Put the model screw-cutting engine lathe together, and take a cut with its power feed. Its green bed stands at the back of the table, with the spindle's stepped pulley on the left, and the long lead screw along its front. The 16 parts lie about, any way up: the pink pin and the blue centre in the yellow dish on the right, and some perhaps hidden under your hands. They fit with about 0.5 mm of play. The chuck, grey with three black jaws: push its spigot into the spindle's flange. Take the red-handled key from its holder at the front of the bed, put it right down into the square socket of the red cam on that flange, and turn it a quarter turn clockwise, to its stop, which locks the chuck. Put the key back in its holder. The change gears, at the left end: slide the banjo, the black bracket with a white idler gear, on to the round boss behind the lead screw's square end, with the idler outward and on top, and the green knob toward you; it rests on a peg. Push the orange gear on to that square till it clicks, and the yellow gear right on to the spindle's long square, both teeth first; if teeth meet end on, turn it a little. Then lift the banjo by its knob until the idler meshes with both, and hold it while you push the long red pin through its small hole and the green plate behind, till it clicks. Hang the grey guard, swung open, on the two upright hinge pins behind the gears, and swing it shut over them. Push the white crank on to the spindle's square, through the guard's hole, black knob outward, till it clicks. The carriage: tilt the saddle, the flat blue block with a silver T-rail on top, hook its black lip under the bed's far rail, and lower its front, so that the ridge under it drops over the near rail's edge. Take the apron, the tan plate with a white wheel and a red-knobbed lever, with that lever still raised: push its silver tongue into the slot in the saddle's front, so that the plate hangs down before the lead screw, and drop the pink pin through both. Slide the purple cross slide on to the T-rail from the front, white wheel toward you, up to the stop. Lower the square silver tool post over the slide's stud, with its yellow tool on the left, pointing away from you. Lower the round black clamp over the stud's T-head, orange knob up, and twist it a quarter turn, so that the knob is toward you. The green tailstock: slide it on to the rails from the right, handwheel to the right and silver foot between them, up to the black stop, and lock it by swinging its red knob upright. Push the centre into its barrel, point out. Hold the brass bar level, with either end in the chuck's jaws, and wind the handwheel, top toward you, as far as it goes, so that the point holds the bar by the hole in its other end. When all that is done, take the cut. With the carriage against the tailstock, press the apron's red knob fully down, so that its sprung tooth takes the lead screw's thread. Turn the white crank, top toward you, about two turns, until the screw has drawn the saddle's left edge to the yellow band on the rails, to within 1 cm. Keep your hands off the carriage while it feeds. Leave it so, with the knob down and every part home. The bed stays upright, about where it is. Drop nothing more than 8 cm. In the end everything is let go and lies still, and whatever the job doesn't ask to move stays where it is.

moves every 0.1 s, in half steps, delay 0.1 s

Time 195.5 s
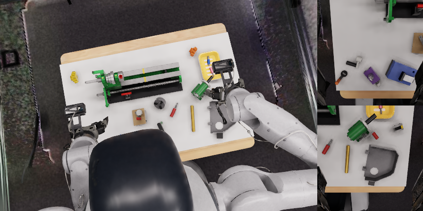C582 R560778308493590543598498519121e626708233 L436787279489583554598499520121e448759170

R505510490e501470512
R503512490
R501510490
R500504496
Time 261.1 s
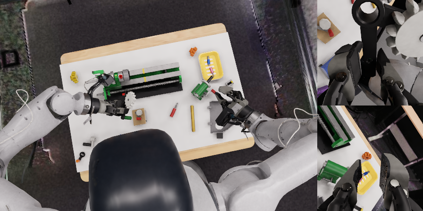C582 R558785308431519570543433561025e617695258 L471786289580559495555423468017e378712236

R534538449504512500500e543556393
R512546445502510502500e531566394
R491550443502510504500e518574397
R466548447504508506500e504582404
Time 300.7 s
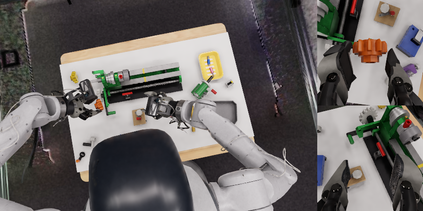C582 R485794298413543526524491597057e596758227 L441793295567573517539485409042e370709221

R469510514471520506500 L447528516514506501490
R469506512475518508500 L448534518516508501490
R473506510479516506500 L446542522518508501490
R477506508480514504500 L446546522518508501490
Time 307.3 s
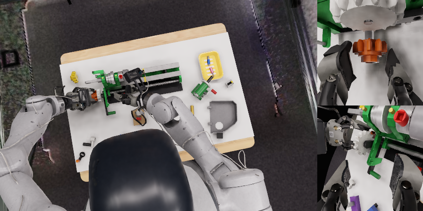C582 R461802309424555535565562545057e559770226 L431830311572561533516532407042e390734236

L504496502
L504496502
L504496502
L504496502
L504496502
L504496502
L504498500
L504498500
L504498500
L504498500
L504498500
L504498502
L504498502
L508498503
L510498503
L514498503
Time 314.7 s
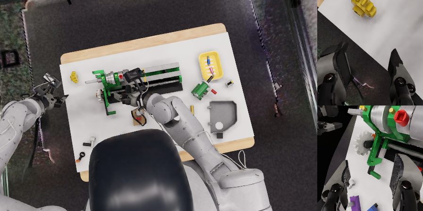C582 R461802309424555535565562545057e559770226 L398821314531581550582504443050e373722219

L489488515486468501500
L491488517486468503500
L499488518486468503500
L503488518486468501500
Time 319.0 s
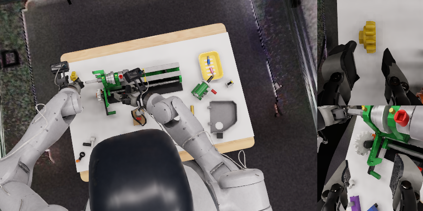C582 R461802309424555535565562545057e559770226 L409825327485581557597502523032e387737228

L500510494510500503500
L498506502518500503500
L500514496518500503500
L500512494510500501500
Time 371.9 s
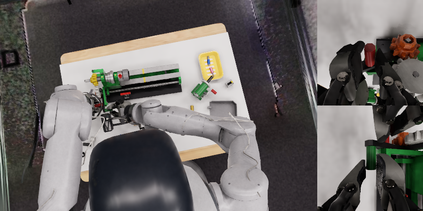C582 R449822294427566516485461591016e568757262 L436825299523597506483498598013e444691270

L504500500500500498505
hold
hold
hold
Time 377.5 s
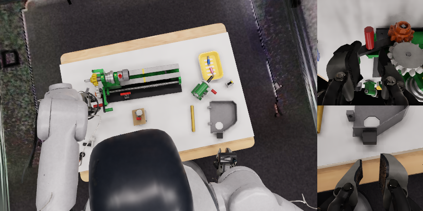C582 R569828253499551586600501501022e612728189 L435816298524597506483498598020e443683269

R502504504
hold
hold
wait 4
R500502504500500500516
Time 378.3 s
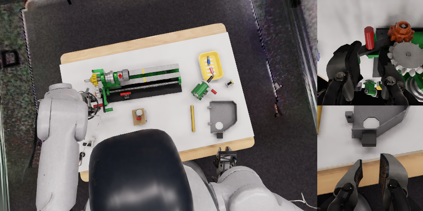C582 R569829254499550586600500501022e611729189 L435816298524597506483498598020e443683269

R499506508500500500516
R497508512500500500510
R497508512
R497504510
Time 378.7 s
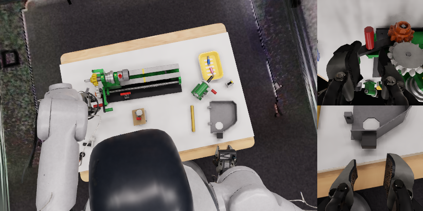C582 R569830256499551586600500501037e611730189 L435816298524597506483498598020e443683269

R497504510
R497506510
R497508512
R497508512500502500500
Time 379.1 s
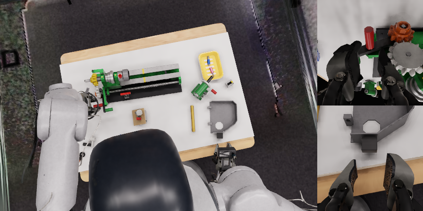C582 R569831258499551586600500501037e611732190 L435816298524597506483498598020e443683269

R497506510
R497506508
R499506510
R499506512
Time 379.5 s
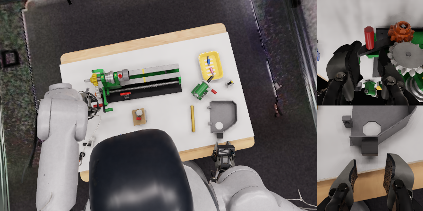C582 R569833260500551586600500500037e610733191 L435816298524597506483498598020e443683269

R497508512
R497506508
R497504508
R499506510
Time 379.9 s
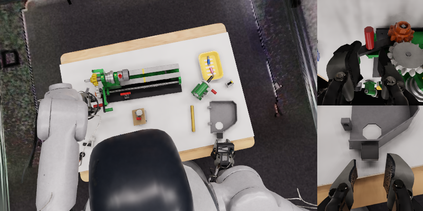C582 R569834263500551586600500500037e609735191 L435816298524597506483498598020e443683269

R499508512
R499506510
R497504510
R497506510
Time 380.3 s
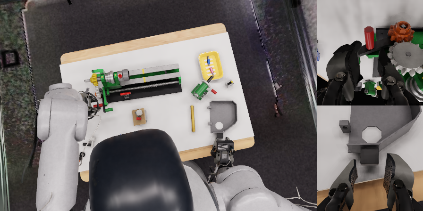C582 R569835265500551586600500500037e609736192 L435816298524597506483498598020e443683269

R499506508
R500504506
R500504506
R500504504
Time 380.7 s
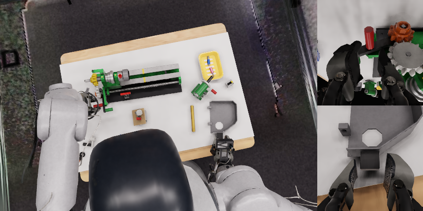C582 R569836267500550586600500500037e609737193 L435816298524597506483498598020e443683269

R500504500
R500506496
R500500500
hold
hold
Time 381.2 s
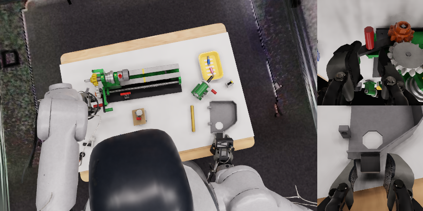C582 R568836267500550587600500500037e609737193 L435816298524597506483498598020e443683269

hold
R500500498500500500462 L470490496496496496500
R500500498502500500462 L443482489495490492500
R500500498502500500474 L442484493498490496500
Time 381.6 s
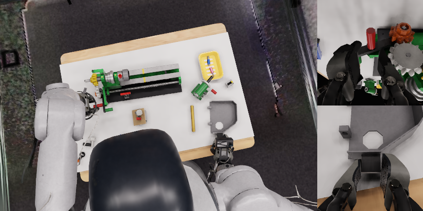C582 R568836267500550586600501500027e609737193 L431815297526596505481500598020e441683269

R500500500500500500474 L464492495495484490500
R500500500500500500474 L478496496490474479500e472522504
L472498498490470477500e470532504
L470502496490472479500
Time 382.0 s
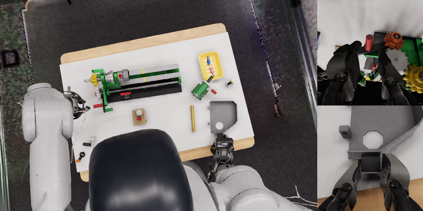C582 R568836267500550587600501500027e609737193 L424813296536593505467508594020e432685269

R500490500 L472502496490472479500
R500480500 L476500496490472479500
R500472502 L476500496490472477500e466536497
R500470502 L476500498490472477500e468540495
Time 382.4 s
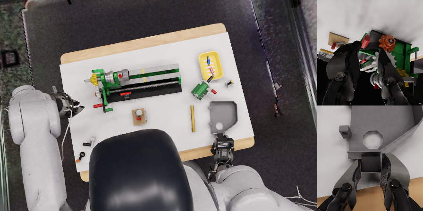C582 R568834267500550586600501499027e610736193 L420812295550587506451522584020e423690269

R498472504 L470504494488472479500
R498472506 L472500496488472479500
R495472508 L474500496490472479500
R493472507 L478500498492472477500
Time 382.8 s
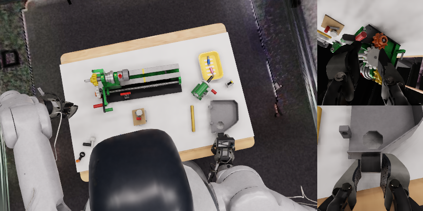C582 R568829268500550586600501499027e612733193 L414812295561578510439538570020e414696266

R493472507 L478502498490470477500
R493472509 L478502498490470477500
R493472509 L478498498490472477500
R493472509 L479482516494466471500e319536331
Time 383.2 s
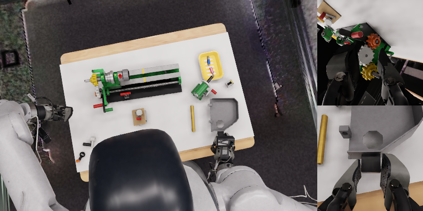C582 R567824269500550586600501499027e614730194 L410814291569571515434552554020e398701258

R493472507 L472474528494460469500e360570322
R493472509e503488492 L454472522492456469500e401586332
R496482506e499492488 L440472517492454469500e435584356
R500492502 L435474511490454471500e463572387
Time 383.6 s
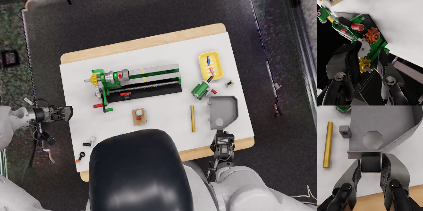C582 R565819270500550586600501500027e615728194 L410814292576561523435566538020e377710235

L450482504494468479500e482544430
R498496502 L466494501495476486500
R498496504 L486496501493480485500
R500496502 L484500497493482485500
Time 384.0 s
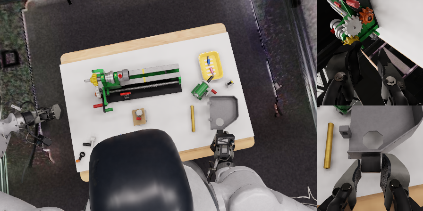C582 R565819270500551586600501500027e615728193 L402811294577551537439577520020e373718222

R500496502 L482502497495484488500e501520482
R500496504e493500487 L482502497495482488500
R498496504e493500485 L484500499493482487500
L488500497495488492500
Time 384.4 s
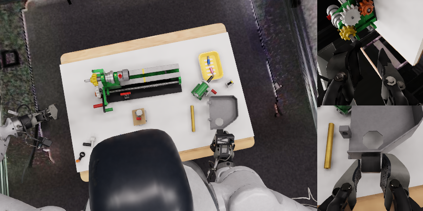C582 R565819270500550586600501500027e614728193 L399810293577546545445583509020e373721220

L494500500498494496500
R500496502 Le501508492
R500496502
hold
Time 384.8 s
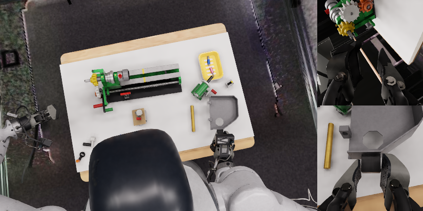C582 R565819270500550586600501500027e614728192 L398810293577544547448585506020e373722218

hold
hold
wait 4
R487468533497500514490
R474438568494500528490
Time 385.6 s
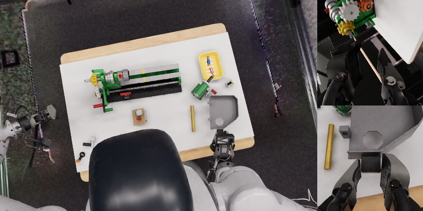C582 R565818271499551586600503499027e615727193 L398810293577544547448585506020e373722218

R467418590495496534490
R465420585493496534490
R463422585493496534490
R459422585493498534490
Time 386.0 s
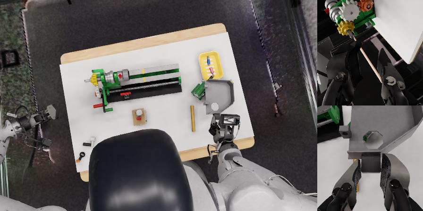C582 R558804287486555583596527498027e620721200 L398810293577544547448585506020e373722218

R457424587493498534490e503508516
R453424588495498536490e497524516
R452424592495500536490
R446428592495498536490
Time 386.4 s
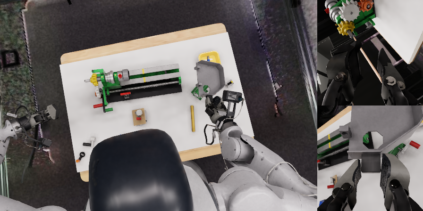C582 R549790303472556578586550495027e621722205 L398810293577544547448585506020e373722218

R451436582498498530490
R460450569498498524490
R461458559496498524490e483546539
R475472540497500514490e484534525
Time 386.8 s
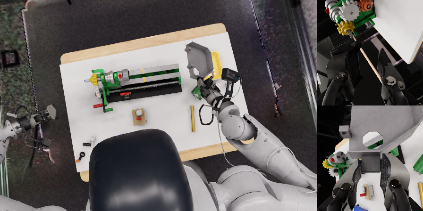C582 R539779317459552575574567494027e619730213 L398810293577544547448585506020e373722218

R473472540497502516490
R460472545492500521490
R457464557494498524490
R471472540499498516490
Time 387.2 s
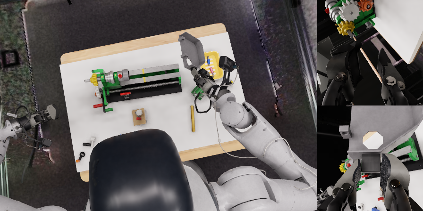C582 R532774326452550573564576490027e615738220 L398810293577544547448585506020e373722218

R469476538497500516490
R456478543492500521490
R449468554492500523490
R465476537495500516490
